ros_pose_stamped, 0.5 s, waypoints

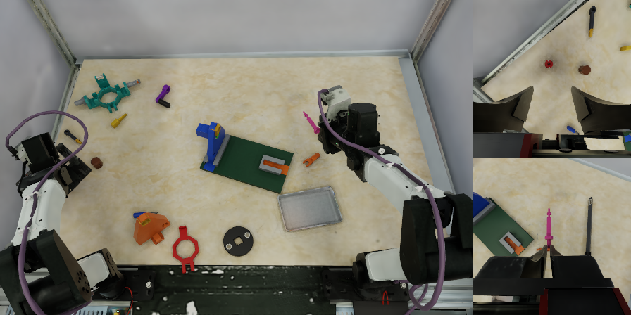R 369 -226 109, 76 34 -56, 41 -91 0, 7. L 242 448 84, 44 47 -77, 78 -63 6, 85. Camera -167 -35 953, 49 4 -87, 1 -100 -4
right_pose: {position: {x: 0.3687, y: -0.2255, z: 0.1088}, orientation: {x: -0.863, y: -0.185, z: -0.460, w: 0.098}}
right_gripper: {position: 0.0072}
left_pose: {position: {x: 0.2419, y: 0.4482, z: 0.0838}, orientation: {x: -0.844, y: -0.414, z: -0.319, w: 0.121}}
left_gripper: {position: 0.0849}

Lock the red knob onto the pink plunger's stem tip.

right_pose: {position: {x: 0.3688, y: -0.2255, z: 0.1090}, orientation: {x: -0.863, y: -0.185, z: -0.460, w: 0.099}}
right_gripper: {position: 0.0000}
left_pose: {position: {x: 0.2512, y: 0.4678, z: 0.0783}, orientation: {x: -0.809, y: -0.447, z: -0.334, w: 0.183}}
left_gripper: {position: 0.0860}
